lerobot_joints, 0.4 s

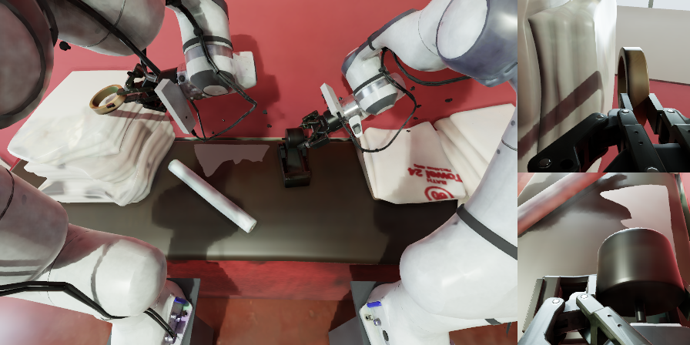R joints 4 23 0 -123 67 117 37, 512 -82 130, -11 82 -56, 99 13 0, 74. L joints -9 -5 -15 -136 64 82 -51, 426 388 365, 0 98 -21, -8 21 97, 20. Camera -117 28 728, 63 3 -78, 2 -100 -2
{"right_j1.pos": 4.0, "right_j2.pos": 23.0, "right_j3.pos": 0.2, "right_j4.pos": -123.4, "right_j5.pos": 67.4, "right_j6.pos": 116.6, "right_j7.pos": 37.0, "right_grip.pos": 84, "left_j1.pos": -9.2, "left_j2.pos": -4.8, "left_j3.pos": -14.8, "left_j4.pos": -135.9, "left_j5.pos": 64.1, "left_j6.pos": 81.8, "left_j7.pos": -51.2, "left_grip.pos": 22}

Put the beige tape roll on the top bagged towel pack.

{"right_j1.pos": 4.0, "right_j2.pos": 23.0, "right_j3.pos": 0.2, "right_j4.pos": -123.4, "right_j5.pos": 67.4, "right_j6.pos": 116.6, "right_j7.pos": 37.0, "right_grip.pos": 38, "left_j1.pos": -6.8, "left_j2.pos": -8.6, "left_j3.pos": -11.7, "left_j4.pos": -140.9, "left_j5.pos": 67.8, "left_j6.pos": 87.3, "left_j7.pos": -49.0, "left_grip.pos": 0}
